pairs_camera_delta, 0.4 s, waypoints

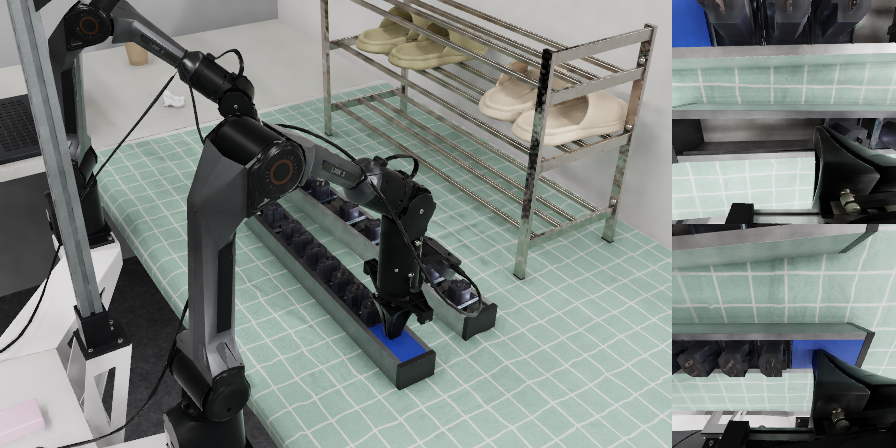R 84 152 1094, -3 85 52, 52 46 -72, 0. L -127 -30 1387, 16 81 56, 52 41 -75, 0. Camera 777, 0 -84 -54

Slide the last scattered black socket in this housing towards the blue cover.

R: position x=-16 y=+25 z=+3 rotation rx=-2.7 ry=-2.5 rz=+3.2 | L: position x=+24 y=+18 z=-24 rotation rx=-0.2 ry=-0.1 rz=-0.8
